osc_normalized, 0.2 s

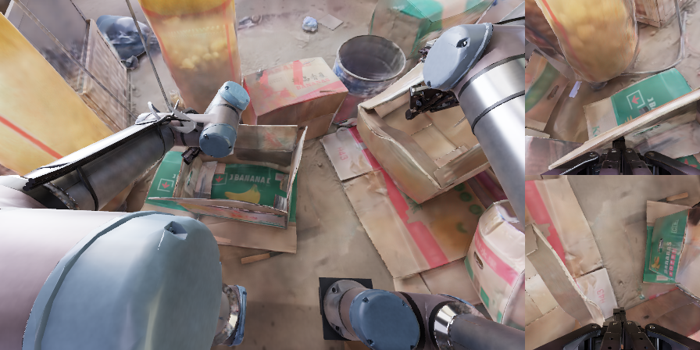R 472 -366 505, 14 14 -98, 3 99 15, 0. L 425 272 313, -19 61 -77, 83 -32 -46, 0. Camera 82 0 945, 42 3 -91, 3 -100 -1

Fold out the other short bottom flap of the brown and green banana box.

[0.000, 0.000, 0.000, 0.000, 0.000, 0.000, 1.00, 0.007, 0.071, 0.023, 0.000, 0.000, 0.000, 1.00]
